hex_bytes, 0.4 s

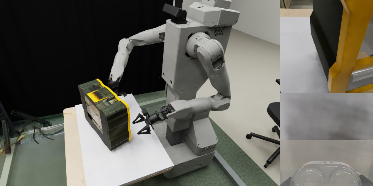R -199 902 1129, -4 100 -3, 59 0 -81, 62. L -20 833 835, -89 35 -30, -34 -3 94, 89. Camera 969, 0 56 83, 100 0 0

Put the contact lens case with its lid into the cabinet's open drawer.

8008037F380E81180125D800800800800800800031
